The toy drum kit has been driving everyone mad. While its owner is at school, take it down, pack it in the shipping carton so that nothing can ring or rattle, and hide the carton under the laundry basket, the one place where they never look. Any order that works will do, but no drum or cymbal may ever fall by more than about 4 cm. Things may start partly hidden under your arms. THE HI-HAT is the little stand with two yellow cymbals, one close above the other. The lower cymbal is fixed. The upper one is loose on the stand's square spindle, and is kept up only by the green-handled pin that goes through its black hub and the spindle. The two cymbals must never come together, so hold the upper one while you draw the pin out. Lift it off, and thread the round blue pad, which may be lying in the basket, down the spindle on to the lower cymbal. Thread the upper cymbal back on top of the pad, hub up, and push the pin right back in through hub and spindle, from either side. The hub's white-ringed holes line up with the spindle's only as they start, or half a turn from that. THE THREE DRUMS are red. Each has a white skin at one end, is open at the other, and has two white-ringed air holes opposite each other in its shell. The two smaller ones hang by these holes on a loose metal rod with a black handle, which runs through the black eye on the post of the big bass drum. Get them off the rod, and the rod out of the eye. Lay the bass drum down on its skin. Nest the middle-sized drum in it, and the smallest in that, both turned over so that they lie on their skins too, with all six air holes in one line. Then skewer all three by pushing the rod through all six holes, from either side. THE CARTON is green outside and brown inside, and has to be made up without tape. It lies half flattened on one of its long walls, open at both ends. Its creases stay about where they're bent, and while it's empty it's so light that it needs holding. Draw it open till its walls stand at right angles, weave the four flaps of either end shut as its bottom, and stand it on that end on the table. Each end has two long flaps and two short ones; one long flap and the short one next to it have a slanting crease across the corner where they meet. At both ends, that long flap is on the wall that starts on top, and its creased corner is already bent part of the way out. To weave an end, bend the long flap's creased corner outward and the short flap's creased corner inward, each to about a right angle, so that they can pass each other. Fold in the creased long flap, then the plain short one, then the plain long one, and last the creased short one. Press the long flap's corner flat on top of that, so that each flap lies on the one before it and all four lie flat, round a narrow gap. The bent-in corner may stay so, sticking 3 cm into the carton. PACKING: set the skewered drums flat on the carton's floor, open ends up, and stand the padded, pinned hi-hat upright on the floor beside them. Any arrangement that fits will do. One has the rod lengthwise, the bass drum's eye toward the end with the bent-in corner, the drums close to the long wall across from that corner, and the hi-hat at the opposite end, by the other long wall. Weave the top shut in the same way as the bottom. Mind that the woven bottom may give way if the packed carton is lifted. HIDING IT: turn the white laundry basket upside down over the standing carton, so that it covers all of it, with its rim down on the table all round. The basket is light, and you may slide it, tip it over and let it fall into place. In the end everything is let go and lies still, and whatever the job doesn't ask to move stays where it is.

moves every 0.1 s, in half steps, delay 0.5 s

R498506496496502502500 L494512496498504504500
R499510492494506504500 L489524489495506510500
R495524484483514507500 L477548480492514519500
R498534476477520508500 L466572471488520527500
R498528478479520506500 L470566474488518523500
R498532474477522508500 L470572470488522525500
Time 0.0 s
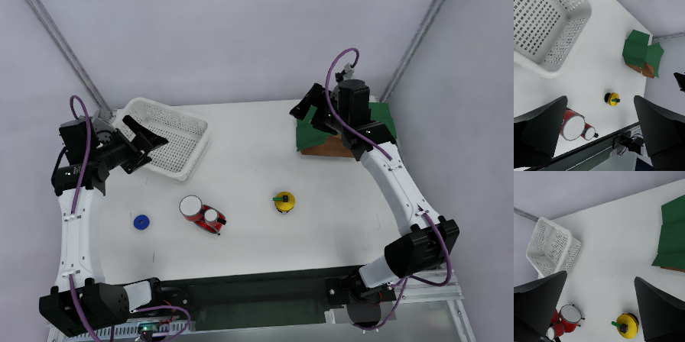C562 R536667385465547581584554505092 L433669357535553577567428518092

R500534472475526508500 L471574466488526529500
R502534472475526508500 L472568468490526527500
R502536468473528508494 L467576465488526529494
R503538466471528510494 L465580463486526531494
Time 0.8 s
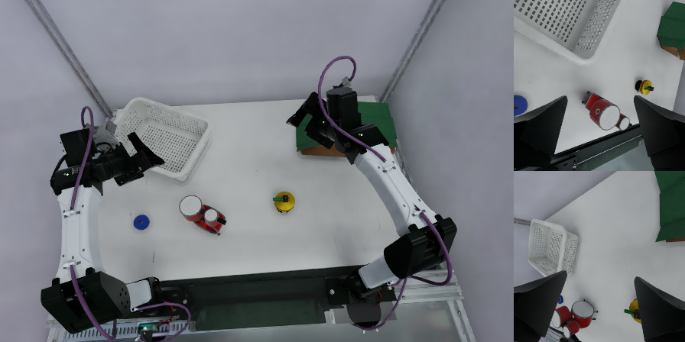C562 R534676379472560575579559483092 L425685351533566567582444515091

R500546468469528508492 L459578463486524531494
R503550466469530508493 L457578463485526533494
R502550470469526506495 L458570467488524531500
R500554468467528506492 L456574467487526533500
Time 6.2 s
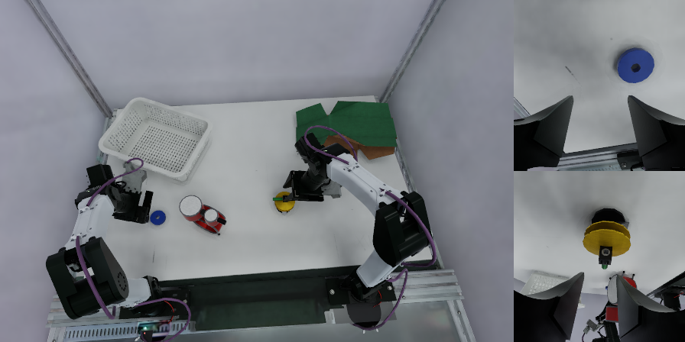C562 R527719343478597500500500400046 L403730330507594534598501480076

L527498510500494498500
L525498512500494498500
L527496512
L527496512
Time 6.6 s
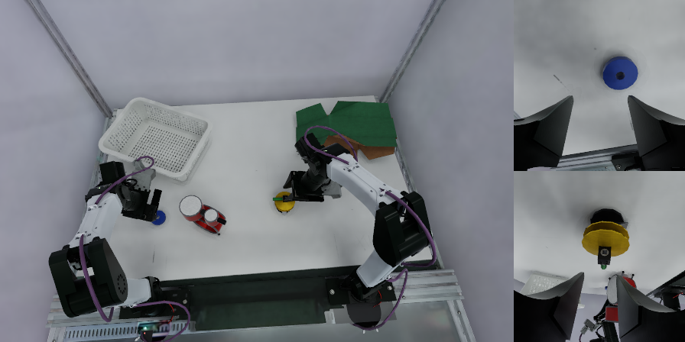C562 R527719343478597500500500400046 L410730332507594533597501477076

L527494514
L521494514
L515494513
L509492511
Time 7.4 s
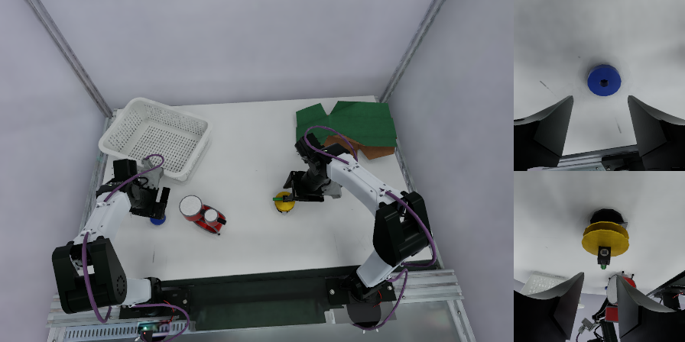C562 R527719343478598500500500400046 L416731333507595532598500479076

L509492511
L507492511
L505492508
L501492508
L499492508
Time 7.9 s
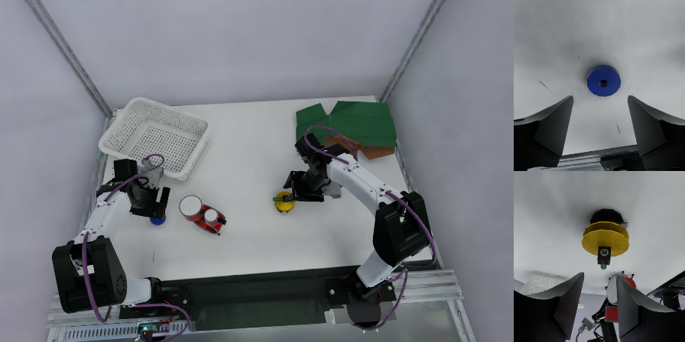C562 R527719343478598500500500400046 L416731334507595532598500479076

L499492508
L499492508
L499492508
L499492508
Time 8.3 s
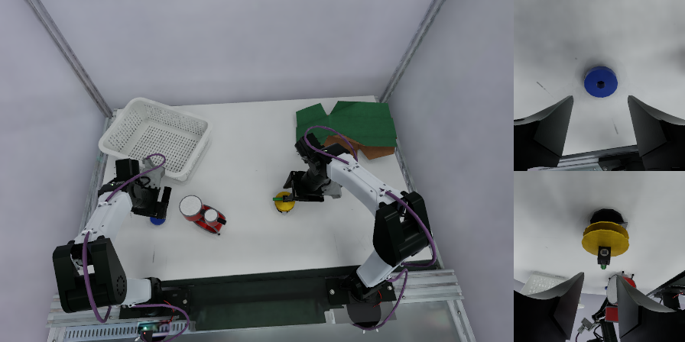C562 R527719343478598500500500400046 L417731334507595532598500480076

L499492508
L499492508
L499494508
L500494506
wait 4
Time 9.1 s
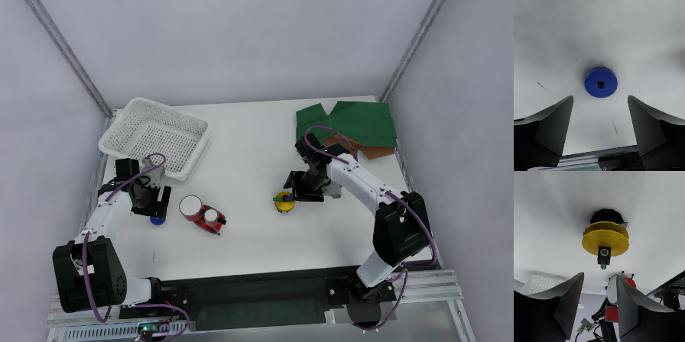C562 R527719343478598500500500400046 L417731334507594532598500480076

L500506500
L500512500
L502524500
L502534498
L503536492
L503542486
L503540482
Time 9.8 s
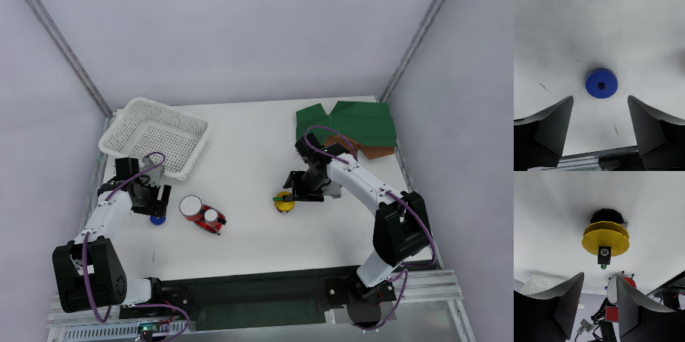C562 R527719343478597500500500400046 L417730335507594533598500480076

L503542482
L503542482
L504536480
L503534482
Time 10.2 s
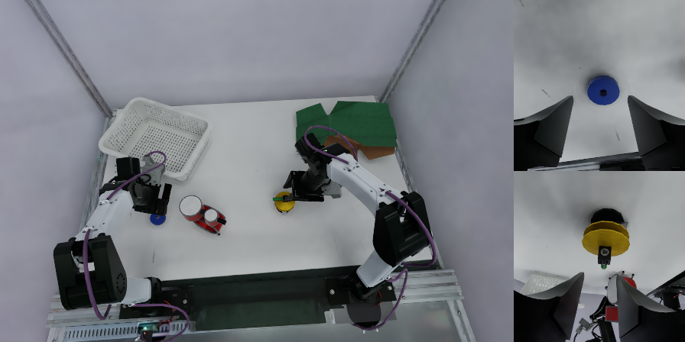C562 R527719343478597500500500400046 L417732337506593535598501480076

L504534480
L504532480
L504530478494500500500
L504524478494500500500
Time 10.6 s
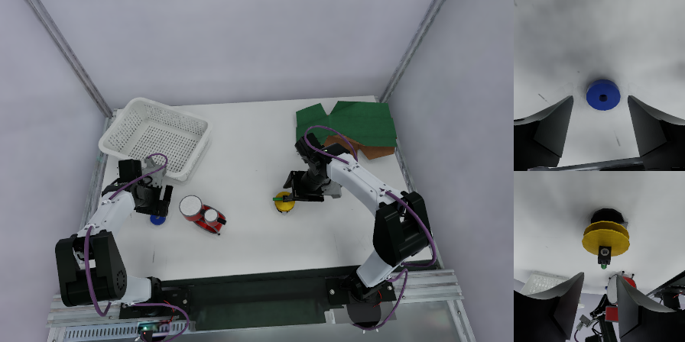C562 R527719343478597500500500400046 L417735337506593535598501480076

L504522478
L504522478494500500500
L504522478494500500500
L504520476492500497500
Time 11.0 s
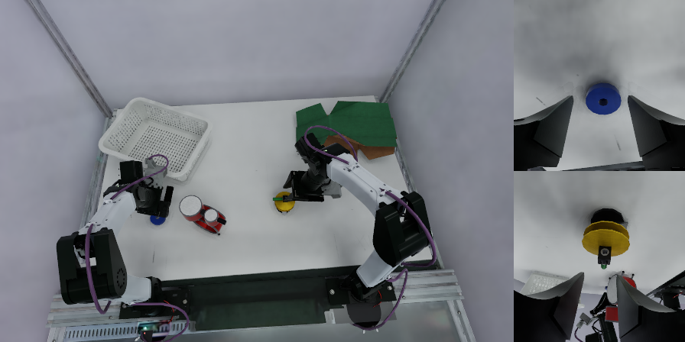C562 R527719343478597500500500400046 L417736338506593536598501480076

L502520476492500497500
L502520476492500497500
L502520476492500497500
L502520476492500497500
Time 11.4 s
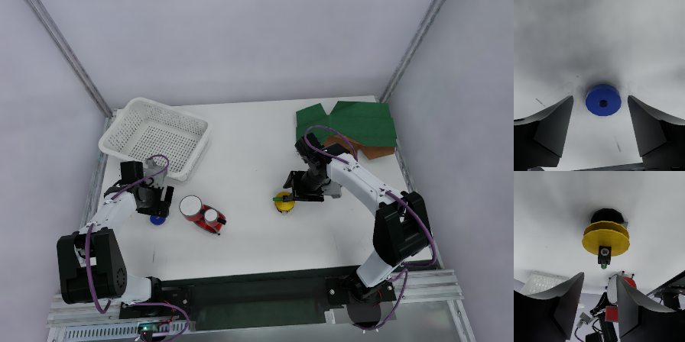C562 R527719343478597500500500400046 L417737338506593536598501480076

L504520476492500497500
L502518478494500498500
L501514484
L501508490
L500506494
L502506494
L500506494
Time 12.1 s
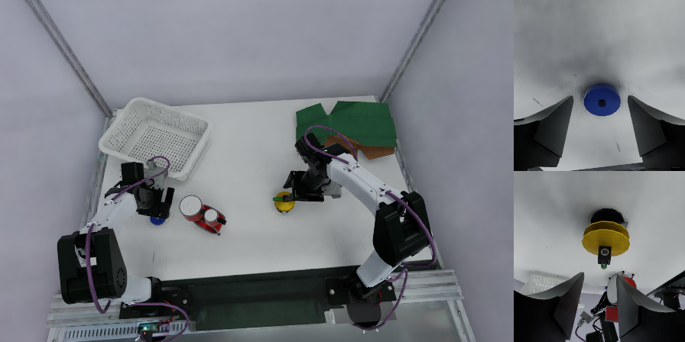C562 R527719343478597500500500400046 L417738337506593535598501480076

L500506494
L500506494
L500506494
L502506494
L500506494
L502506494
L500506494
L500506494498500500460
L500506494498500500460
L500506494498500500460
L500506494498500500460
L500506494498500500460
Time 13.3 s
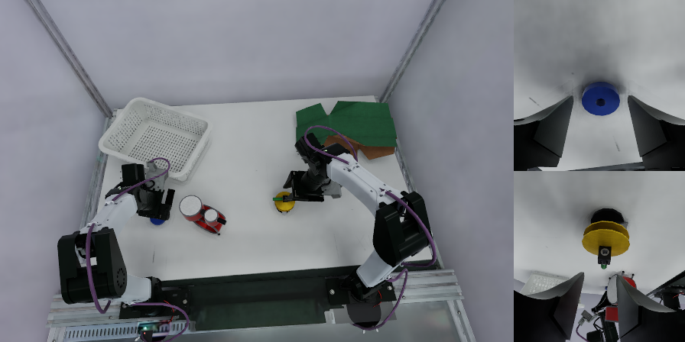C562 R527719343478597500500500400046 L417739336506594534598501480076

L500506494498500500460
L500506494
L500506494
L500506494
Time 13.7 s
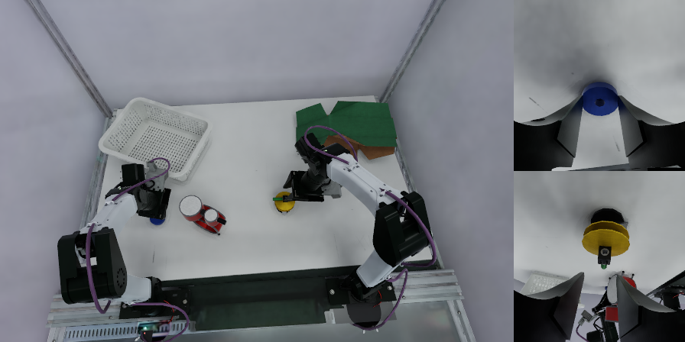C562 R527719343478597500500500400046 L417739336506594534598501480049

L500506494
L500504494
L500506494
L500504494
L500504494
L500506494
L500506494
L500506494
L500506494
L501488492
L503470490
L516436477498506500490
L529402464498512500490
L550370454502518500490
L562352449504524500490
L569356431500528500490
L571366415494526500490
L567374407492524501490
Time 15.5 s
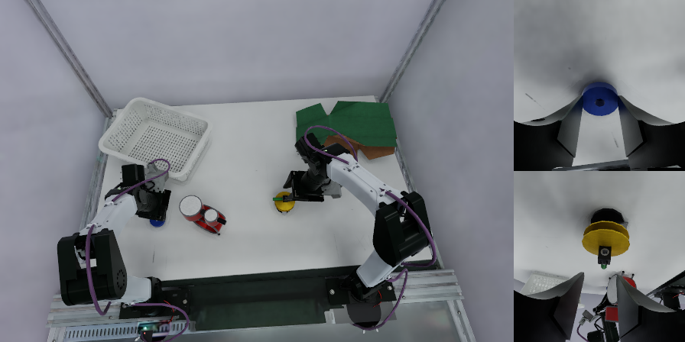C562 R527719343478597500500500400046 L418737333507595531598500479049

L565374405492524501490
L564372403492522501490
L559372404492522501490
L561388406492520501490
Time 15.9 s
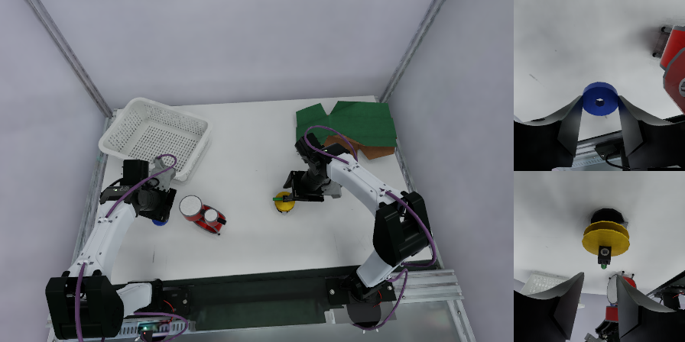C562 R527719343478597500500500400046 L428718328511593535594501466049

L563402411492518503490
L566444429494512504490
L568478451494508504490
L556504472496500504490
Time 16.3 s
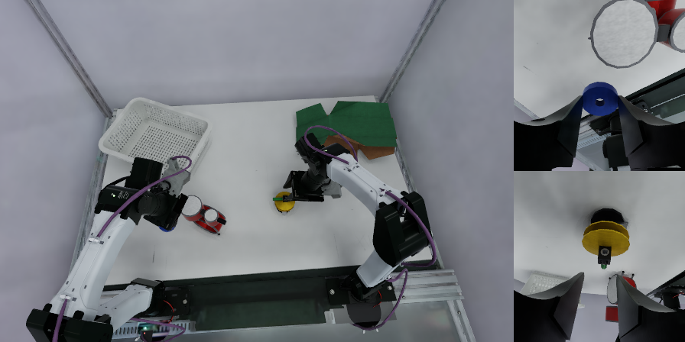C562 R527719343478597500500500400046 L441700317517593532587500451049

L559518490498498504490
L564524501504498500490
L574534508506500498490
L559528511506500498490
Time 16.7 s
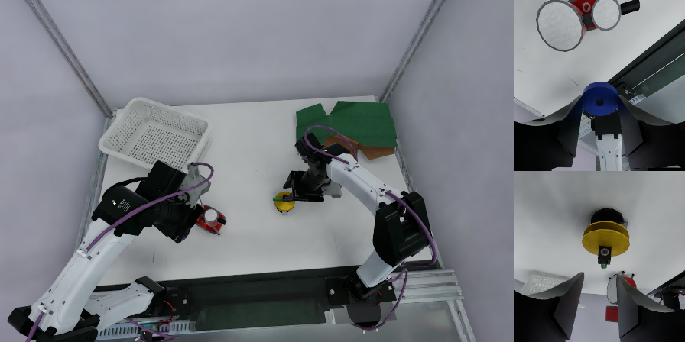C562 R527719343478597500500500400046 L454687306523594527578499437049

L563526515506500496490
L569526517508502495490
L581532514508504495490
L565526511506504496490
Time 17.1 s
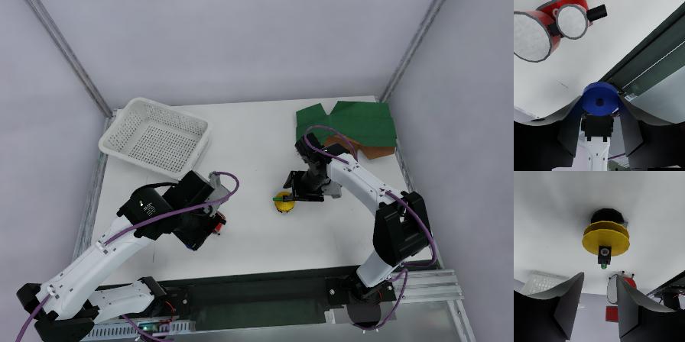C562 R527719343478597500500500400046 L464691302521595522575499433049

L567526513506504494490
L569526513508504495490
L581534510508506495490
L567528509506504496490
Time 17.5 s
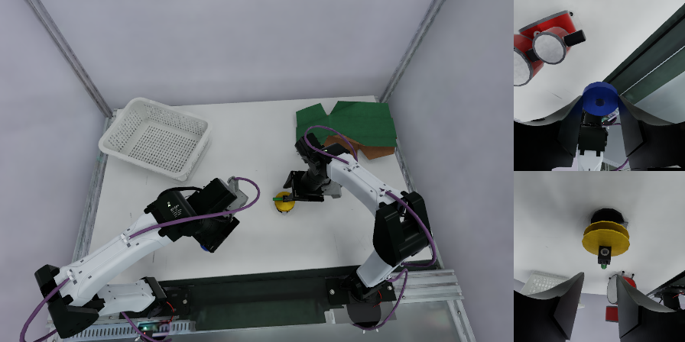C562 R527719343478597500500500400046 L473697302522595521572499431049

L569528511506504494490
L571526513506504494490
L583528512506508494490
L571520511506506494490
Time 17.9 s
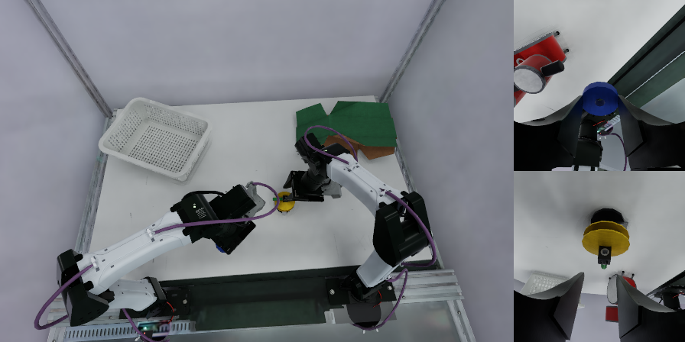C562 R527719343478597500500500400046 L483703303523595520569499428049

L577512514509506491490
L587502519511506487490
L603506518511508485490
L587504517509506487490
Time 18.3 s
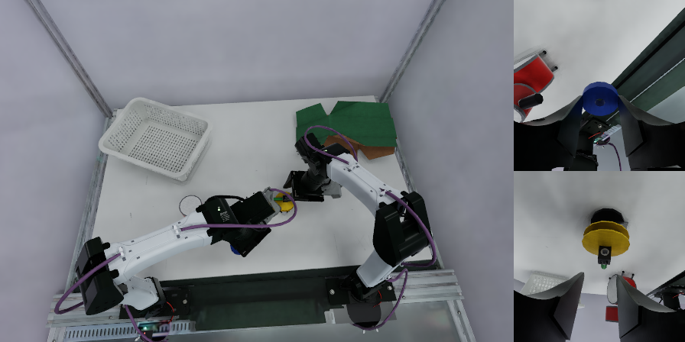C562 R527719343478597500500500400046 L493710302522596519566499425049

L585508515509506489490
L587506517509508489490
L603508516509510487490
L587504515507508488490
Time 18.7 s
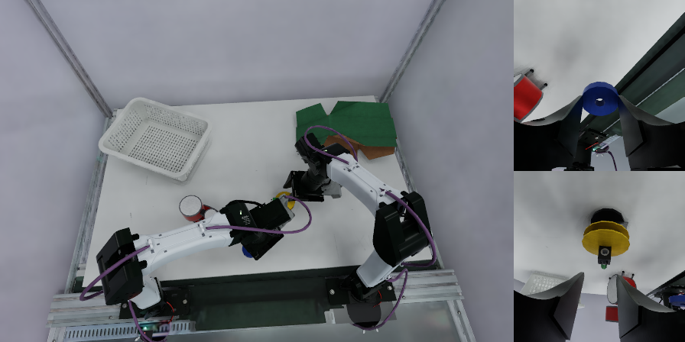C562 R527719343478597500500500400046 L502718302522596517562500422049

L583506512507508490490
L585506513507510490490
L595508513507512488490
L579504510507510490490
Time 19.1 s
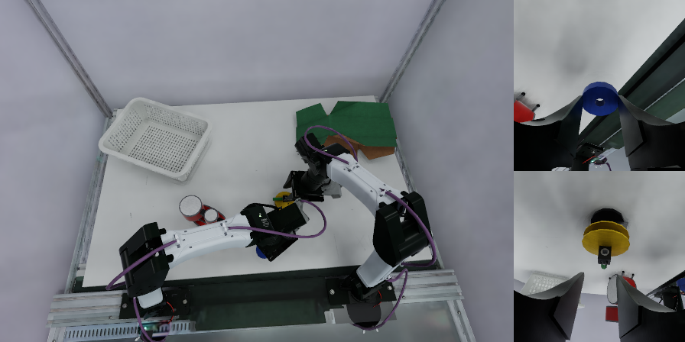C562 R527719343478597500500500400046 L512724303523596517559500419049

L568506507507510490490
L558500508507510490490
L559496511507510490490
L556496508507510490490
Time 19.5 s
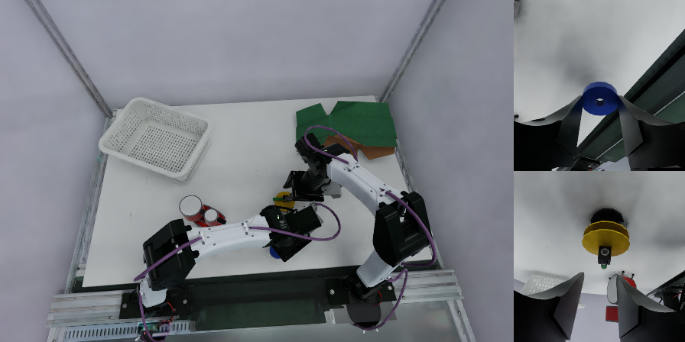C562 R527719343478597500500500400046 L522730304524596516557500418049

L546490508507508490490
L534490507505508490490
L530488506505506490490
L529492508505506490490
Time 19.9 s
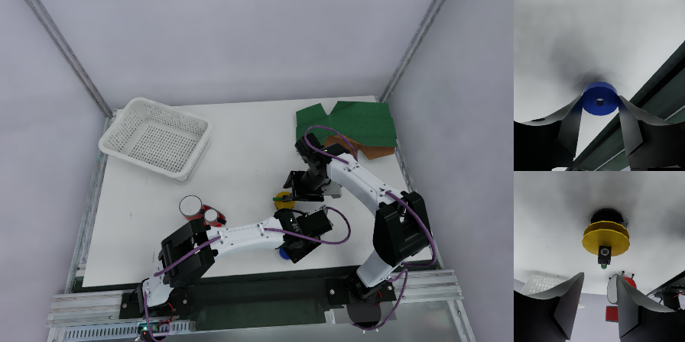C562 R527719343478597500500500400046 L529735304525596516554500416049

L526498506505506492490
L522498504504506494490
L520500504504506496490
L516502503504506496490
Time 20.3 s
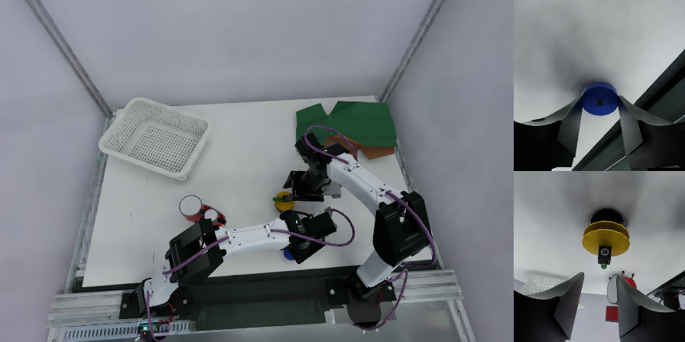C562 R527719343478597500500500400046 L533738304526595516553500415049

L516502503504506496490
L516502503504506496490
L514502501502506498490
L510502501502506498490
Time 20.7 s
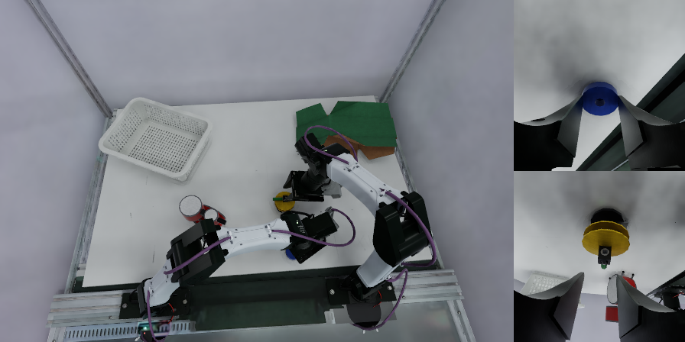C562 R527719343478597500500500400046 L534739304528595516553499415049

L510502501502506498490
L510502501502506498490
L510502501
L510502501
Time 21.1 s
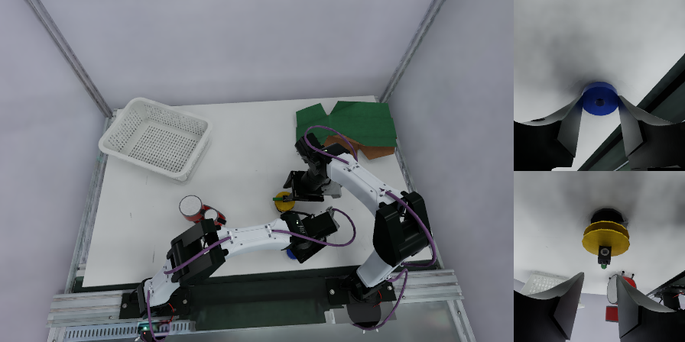C562 R527719343478597500500500400046 L535739305529594517553499415049

L508502501
L508502501
L508502501
L508502499
L508502499
L508500499
L508500501
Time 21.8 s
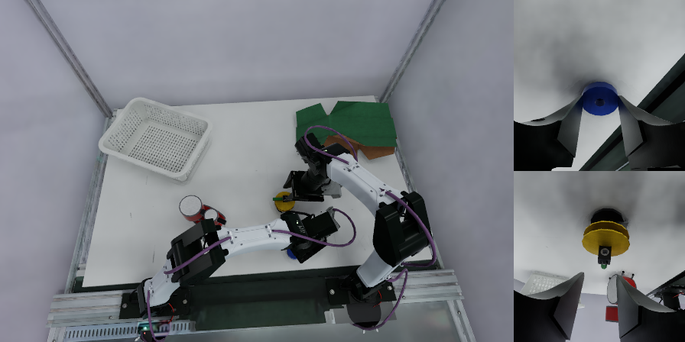C562 R527719343478597500500500400046 L535739305529594517552499415049

L508502501
L508502499
L508500499
L508500501
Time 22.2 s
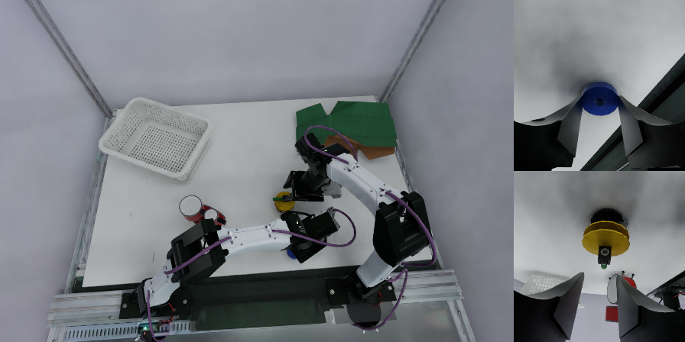C562 R527719343478597500500500400046 L535739305529594517551500414049

L508502501
L508502499
L508500499
L508500501
L508500499
L508502499
R500508498 L508500501
R500514496 L508500501
R502524496 L508500501
R502534494 L508502499
R503538492 L508500499
R502536494 L508502501
R500534496 L508500501
R500534498 L508500501
R500532496 L508500501
R502532496 L508500501
R502534496 L508500501
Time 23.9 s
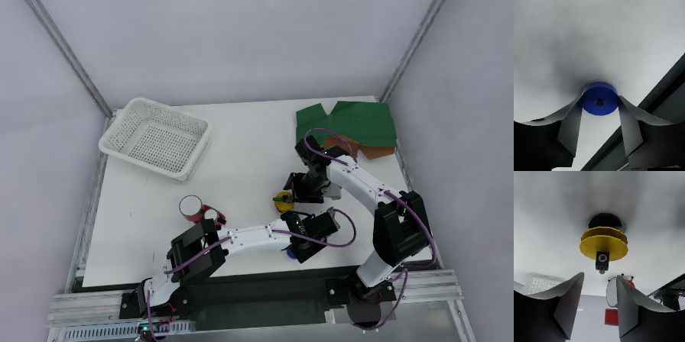C562 R527722343478598499500499400046 L535739305529594517551500414049

R502530496 L508500501
R502526494 L508500501
R502522494 L508500501
R505520492 L508500501
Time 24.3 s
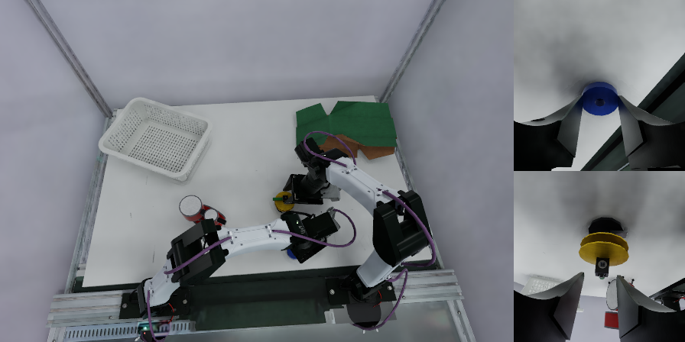C562 R527724343477597500500500400046 L535739305529594517551500414049

R505520492 L506500500
R505520492 L506500500
R503520492 L506500500
R503520492 L506500500
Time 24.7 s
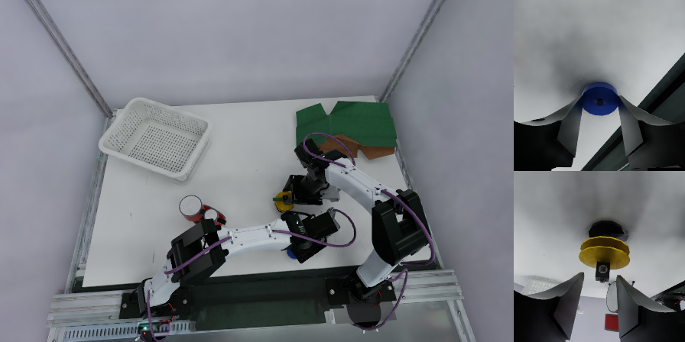C562 R527725343477597501500501400046 L535739305529594517551500414049

R505520492 L506500500
R505520492 L506500500
R505520492 L506500500
R503520492 L506500500
R505520492 L506500500
R503518492 L506500500
R502514496 L506500500
R502512496 L506500500
R502512496 L506500500
R502512494 L506500500
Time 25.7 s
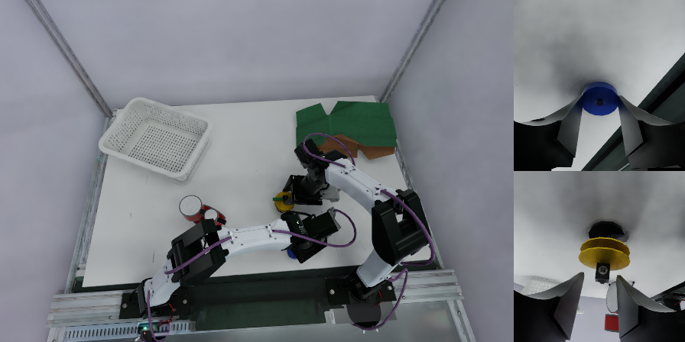C562 R527726343477597501500501400046 L536739305529594517551500414049

R502512494 L504500500
R502512494 L504500500
R502512494 L504500500
R502512494 L504500500
R502512496 L504500500
R502508498 L504500500
R500504500 L504500500
L504500500
L504500500
R500500500500500500460 L504500500
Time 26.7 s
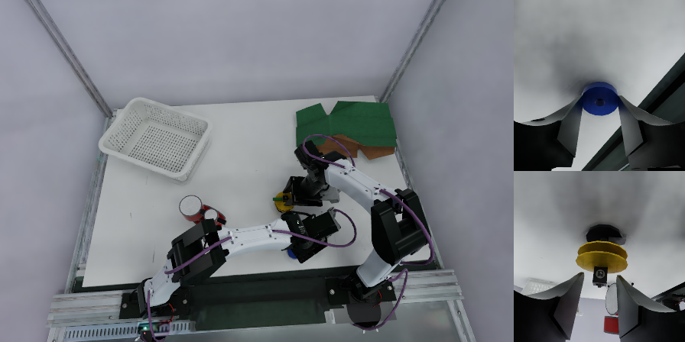C562 R527727342478597500500500400046 L536739305529594517551500414049

R500500500500500500460 L504500500
R500500500500500500468 L504500500
R500502500500500498484 L504500500
R502502500500500498484 L504500500
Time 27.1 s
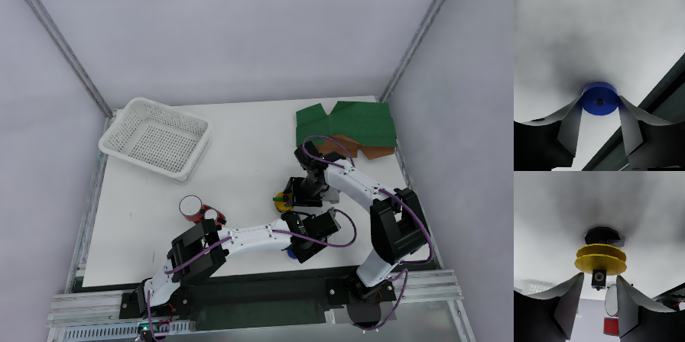C562 R527728342478598499500499400046 L536739305529594517551500414049

R502500500500500498484 L504500500
R500500498 L504500500
L504500500
L504500500
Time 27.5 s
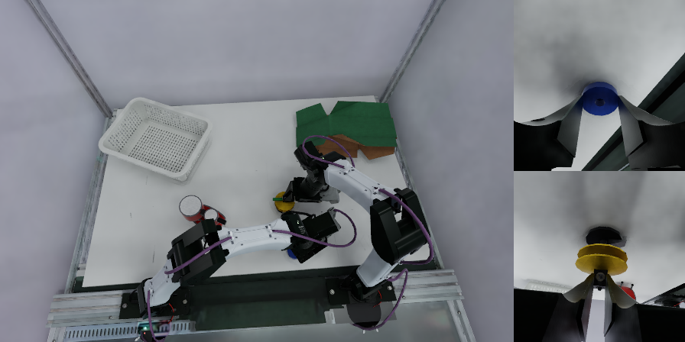C562 R527728342478597500500499400017 L536739305529594517551500414049

L504500500
L504500500
L504500500
L504500500
L504500500
L504500500500500500514
L504500500500500500508
L504500500500500500507
L502492500
L500500500
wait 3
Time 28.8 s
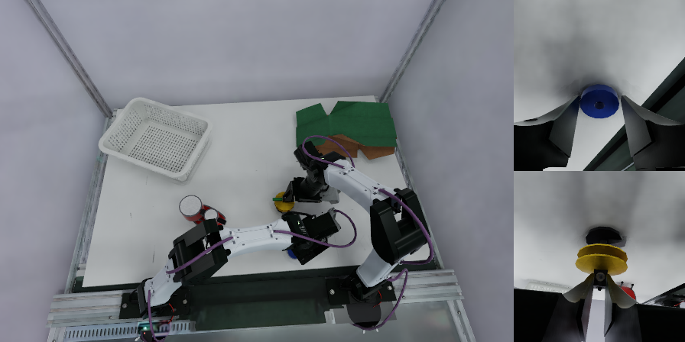C562 R527728342478597499500499400017 L536740305529594517550500414058

hold
hold
L500500500
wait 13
L498494500
L496490500
L492470499500500498506
L488450501502500496506
L473434506509500487506
L457416513514498477500
R500496500 L436410521521498465496
R500494500 L435404533528498452495
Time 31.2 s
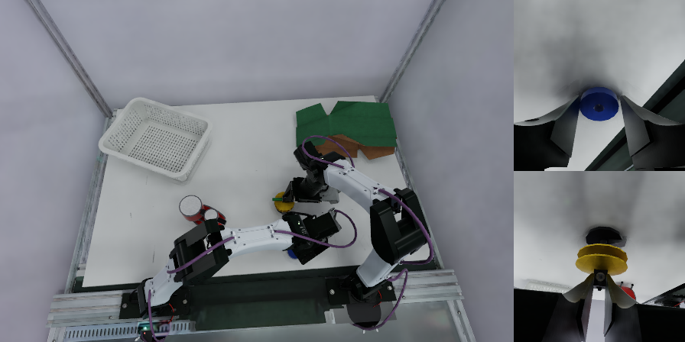C562 R527728342478598500500500400017 L537740305529594517550500414057

R498480498 L442408544534496442485
R498468496500498500490 L446416554537496439488
R491460481500488500490 L454420557539494437481
R484452471500480502490 L456420555539496437488
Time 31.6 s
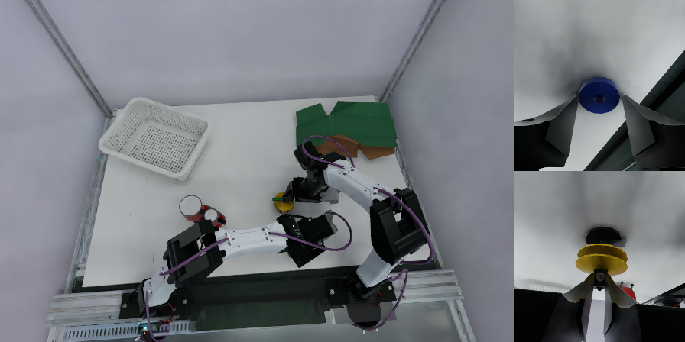C562 R527728342478598500500500400017 L532739303532593517549500413063

R472456452502466506490 L454418551539496437486
R462458441503454508490 L454414549539498435493
R457460433505446510490 L463418543535498440495
R457464433505446512490 L471422538532500446500
